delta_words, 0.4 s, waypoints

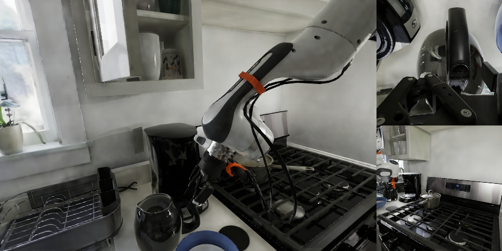R -14 362 514, -55 84 -7, 15 2 -99, 59. Camera 494, -1 22 97, 100 5 0

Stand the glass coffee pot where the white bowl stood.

R right 32 up 66 near 8 tipnear 1 tipright 1 open 1
